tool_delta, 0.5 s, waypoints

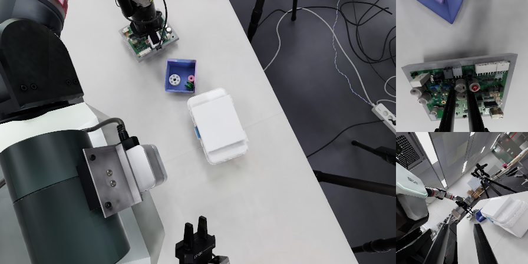R -7 657 -150, 1 -25 97, 68 71 18, 42. L -191 850 526, -1 100 -2, -89 -2 -45, 18. Camera 918, 0 99 15, 100 0 0

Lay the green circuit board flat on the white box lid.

R500500500500500500501 L557480408495510555482
